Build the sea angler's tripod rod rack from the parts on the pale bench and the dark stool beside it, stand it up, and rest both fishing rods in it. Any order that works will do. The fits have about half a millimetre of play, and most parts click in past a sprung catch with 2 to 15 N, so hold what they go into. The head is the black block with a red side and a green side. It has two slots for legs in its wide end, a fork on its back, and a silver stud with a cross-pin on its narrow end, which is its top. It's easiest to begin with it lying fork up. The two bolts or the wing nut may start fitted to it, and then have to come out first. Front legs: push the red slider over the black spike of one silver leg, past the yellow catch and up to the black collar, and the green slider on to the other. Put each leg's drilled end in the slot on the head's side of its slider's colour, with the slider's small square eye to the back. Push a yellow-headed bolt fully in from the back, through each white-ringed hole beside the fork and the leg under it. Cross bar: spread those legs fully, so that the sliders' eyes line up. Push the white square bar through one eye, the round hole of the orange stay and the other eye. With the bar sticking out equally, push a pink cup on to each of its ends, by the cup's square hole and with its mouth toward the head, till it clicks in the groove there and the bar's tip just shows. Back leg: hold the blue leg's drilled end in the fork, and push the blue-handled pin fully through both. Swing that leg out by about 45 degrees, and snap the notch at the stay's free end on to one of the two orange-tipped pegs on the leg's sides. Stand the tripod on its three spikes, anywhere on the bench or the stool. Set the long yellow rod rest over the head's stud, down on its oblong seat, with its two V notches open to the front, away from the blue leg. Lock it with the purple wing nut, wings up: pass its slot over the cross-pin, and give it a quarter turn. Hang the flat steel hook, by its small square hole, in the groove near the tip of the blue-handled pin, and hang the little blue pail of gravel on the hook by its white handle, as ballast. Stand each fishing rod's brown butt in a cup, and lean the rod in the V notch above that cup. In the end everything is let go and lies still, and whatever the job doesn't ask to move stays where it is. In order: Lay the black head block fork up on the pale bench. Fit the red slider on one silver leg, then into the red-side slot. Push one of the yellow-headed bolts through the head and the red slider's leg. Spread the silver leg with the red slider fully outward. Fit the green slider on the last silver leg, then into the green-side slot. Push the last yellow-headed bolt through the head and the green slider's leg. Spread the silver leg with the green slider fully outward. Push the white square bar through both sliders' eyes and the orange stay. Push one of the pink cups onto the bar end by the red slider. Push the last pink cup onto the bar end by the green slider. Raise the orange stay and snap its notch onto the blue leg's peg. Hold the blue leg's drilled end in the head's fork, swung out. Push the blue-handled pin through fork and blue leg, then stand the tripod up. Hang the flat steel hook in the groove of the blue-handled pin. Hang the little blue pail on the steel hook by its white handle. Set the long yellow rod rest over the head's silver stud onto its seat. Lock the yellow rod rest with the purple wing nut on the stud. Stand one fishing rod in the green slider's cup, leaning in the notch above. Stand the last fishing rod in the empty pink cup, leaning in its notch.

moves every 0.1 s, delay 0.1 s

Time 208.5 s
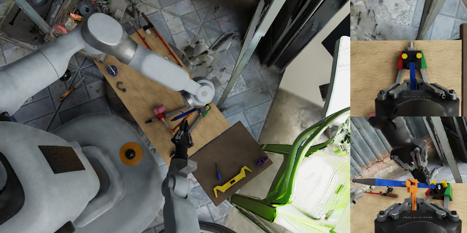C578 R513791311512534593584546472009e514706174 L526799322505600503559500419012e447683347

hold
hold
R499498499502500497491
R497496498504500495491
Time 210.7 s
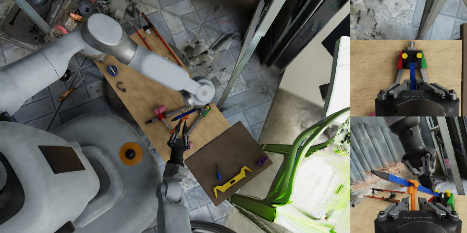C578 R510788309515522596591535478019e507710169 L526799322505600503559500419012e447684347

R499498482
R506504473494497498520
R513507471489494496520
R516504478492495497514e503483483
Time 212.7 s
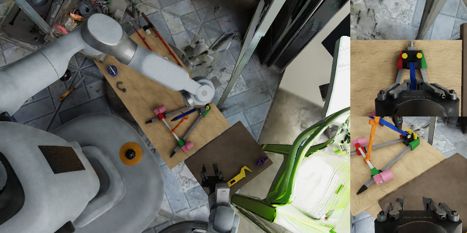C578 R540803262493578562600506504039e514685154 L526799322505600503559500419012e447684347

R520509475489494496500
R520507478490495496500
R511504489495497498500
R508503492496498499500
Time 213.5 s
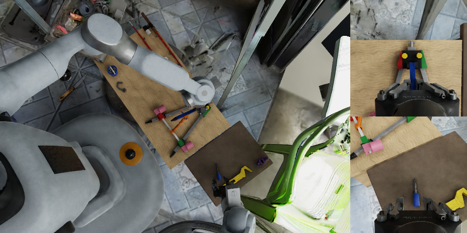C578 R549807250492589545599501515039e516683156 L526799322505600503559500419012e447683347

R504503494497498499500
R505503495497499499500
R504504494497499500500
R505503495497499499500
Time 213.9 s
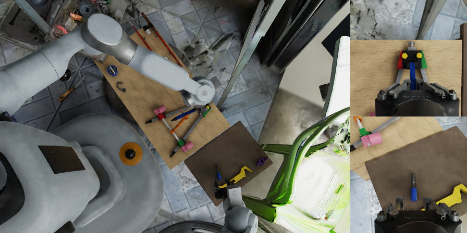C578 R551808247492591541598501517039e516683156 L526799322505600503559500419012e447683347

R504502496
hold
hold
hold
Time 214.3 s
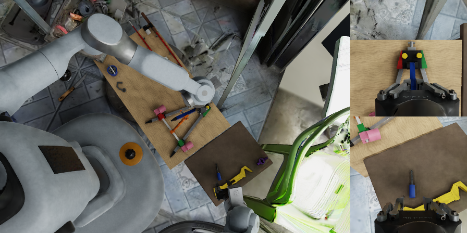C578 R551808246493592539598500518039e517684157 L526799322505600503559500419012e447683347

hold
R499507504500500500492
R499512506500499501492
R497513506500499501495
R499509501
R498508501
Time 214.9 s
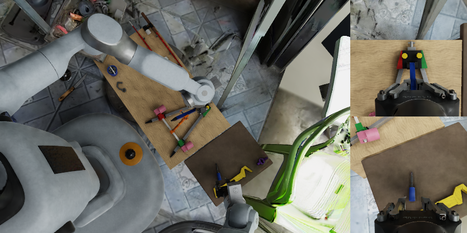C578 R551812249492591540598501519032e518686160 L526799322505600503559500419012e447683347

R499508501
R498509502
R499508501
R498508501
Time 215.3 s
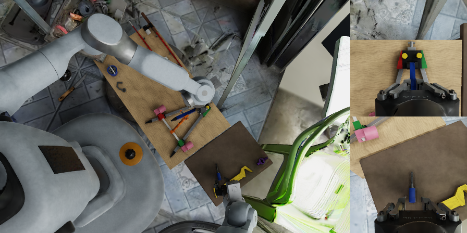C578 R551814250492591540598501519032e518688161 L526799322505600503559500419012e447683347

R499506501
R499504500
R499502499
R499501499
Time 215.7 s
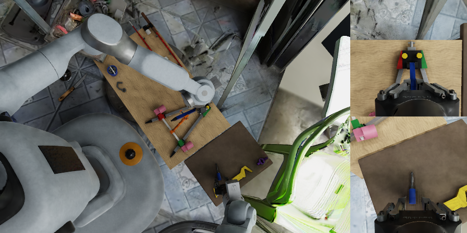C578 R551816250492591540598501519032e518689162 L526799322505600503559500419012e447683347

R499501499
R499502499500500500467
R499502499500500500467
R499502499500500500479
R499501499500500500487
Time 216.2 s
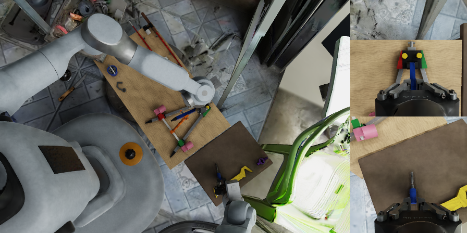C578 R551816250492591540598500519013e518689162 L526799322505600503559500419012e447683347

R499501499499500500487
R499501499499500500487
hold
hold
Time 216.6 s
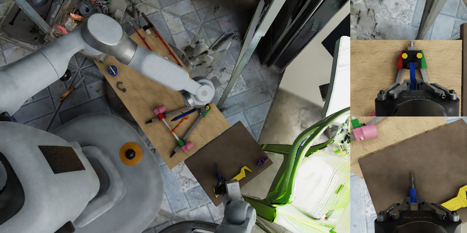C578 R551816250492592539598500519013e518688162 L526799322505600503559500419012e447683347

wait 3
R499487501 L499499499501499500490
R499474502 L499499498
R501471518502496500490 L499499498
R501476532504493501490 Le493514500
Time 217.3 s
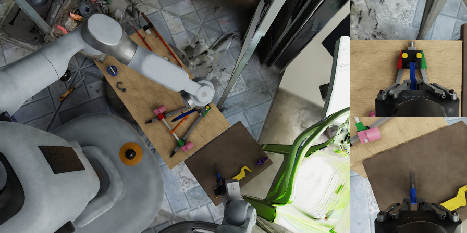C578 R550810251491592538598501521013e519686162 L526799322505600504560501420012e446684347

R500480539504492501490 Le492516500
R502484538503493500490 L498502496
R502486538503493500490 L499501498
R500488538502492500490
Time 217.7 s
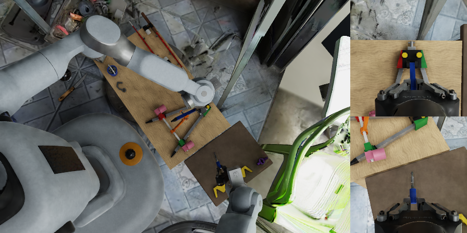C578 R549804266485590540595502532013e522687168 L526799322505600504560501420012e445687347

R502492525502495500490
R502494527502495500490e503510518 Le496509499
R501498530502493501490e504512525 Le495510499
R498496542503492501490 L499502498
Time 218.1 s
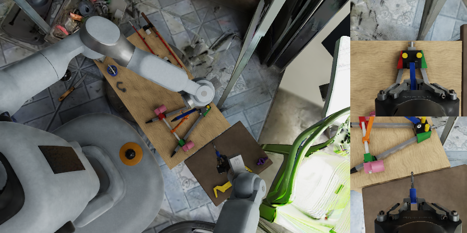C578 R548802277480589540591502541013e524690177 L526799322505600504559501420012e444689347

R502497526502496500490
R503499526502496500490
R501504530502493501490
R499504539503492501490
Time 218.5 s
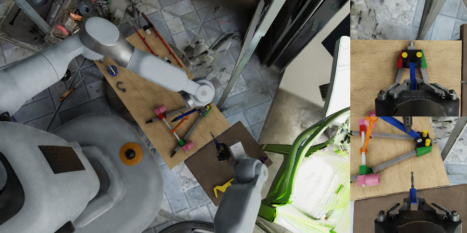C578 R547803289476588540587501549013e526693188 L526799322505600504560500420012e444690347

R502503524501496500490
R503504520501496500490
R501505523501495501490
R500505526502495501490
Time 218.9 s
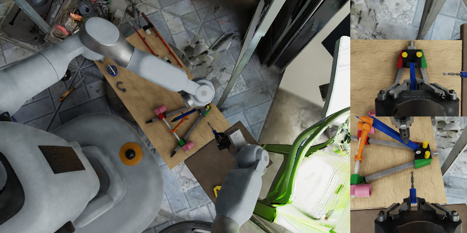C578 R546805299472588539583502556013e526696200 L526799322505600504560500420012e444690347

R501504521502496500490
R503504514 Le497505499
R502501509 Le497505499
R499499507500499500490
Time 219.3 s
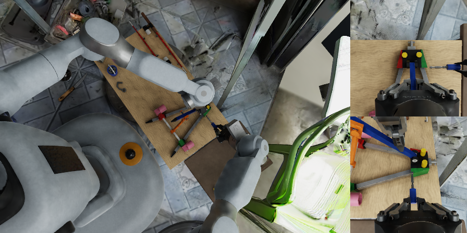C578 R546807306470587539581501559013e525698209 L526799322505600504559500420012e444691347

R498499507
R496498509
R497498508
R498498507e497505503
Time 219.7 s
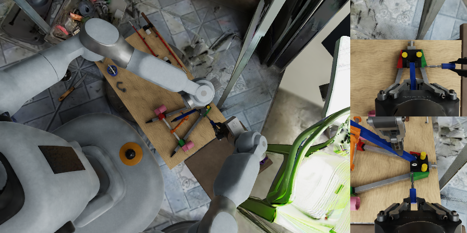C578 R545808308470587539580501560013e524698211 L526799322505600504559500420012e443691347

R497498508e497505503
R496499508
R497499504
R500499502
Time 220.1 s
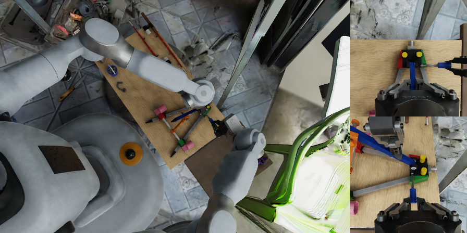C578 R544807310470587538580501560013e524699212 L526799322505600504559500420012e443691347

hold
hold
hold
hold
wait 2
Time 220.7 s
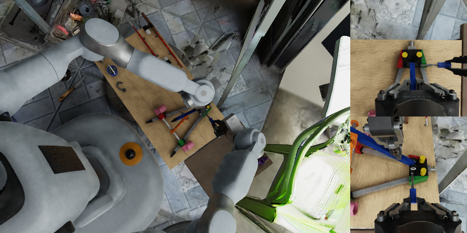C578 R544807310470587539580501560013e524699212 L526799322505600504560500420012e443691347

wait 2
R500499501
R500499503501500499490
R500499503
hold
R499500501
R497500503
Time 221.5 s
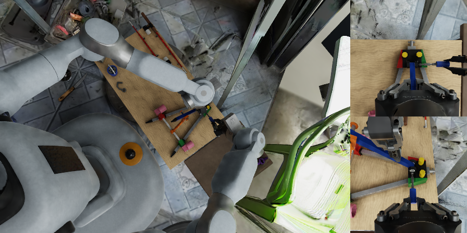C578 R544807311471587540580500560013e524700212 L526799322505600504560500420012e443691347

R495500505
R494500506
R494499507
R494499507
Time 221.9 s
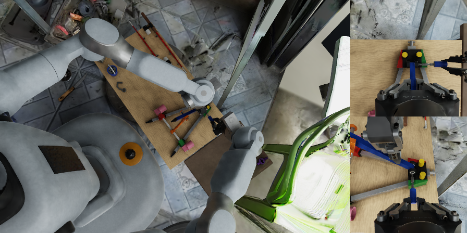C578 R543807313471587540580500559013e523700213 L526799322505600504560500420012e443691347

R494499507
R493499508
R494499507501499501490
R495498507
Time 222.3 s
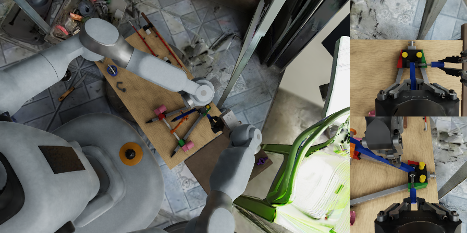C578 R541807315471587540580500560013e523700214 L526799322505600504560501420012e443691347

R495498507
R494498508
R493498508
R494498508
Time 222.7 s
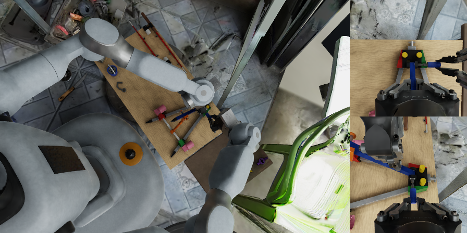C578 R540807316470587540580500560013e523700215 L526799322505600504560501420012e443691347

R493498509
R494498508
R494498508
R493498509
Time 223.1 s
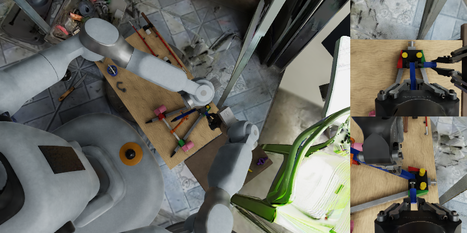C578 R538807318470587540580500560013e522701216 L526799322505600504560501420012e443691347

R493498509
R493498509
R493498509
R494498508
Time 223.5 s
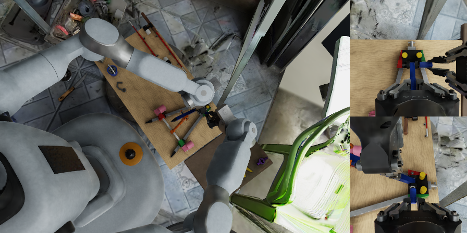C578 R537807320470587540580500560013e522701217 L526799322505600504560501420012e443691347

R496498506
R497498504
R497498504
R497498504
R497498504
R497498504
R497498504
R497498504
R498499502 L500500500500499500514
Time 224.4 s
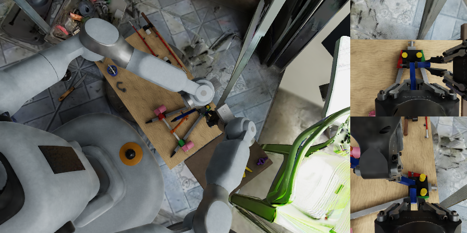C578 R536807321470587540580500560013e522701218 L526799322505600504560501420012e443691347

R500500500 L500500500500499500507
L500500500500500500505
R502501497
R502501497 L499486501
